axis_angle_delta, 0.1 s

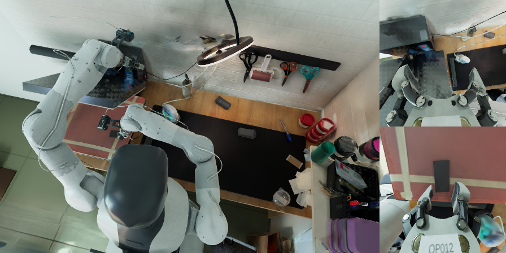R 321 283 131, -3 47 -88, 100 5 0, 46. L 561 256 399, 56 -7 -83, -13 -99 0, 126. Camera -55 -176 1234, 41 11 -91, 25 -97 0

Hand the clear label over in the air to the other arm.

right position: 0.0 -1.1 1.4; rotation: -0.45 0.62 0.65 0.2; gripper: 4.6
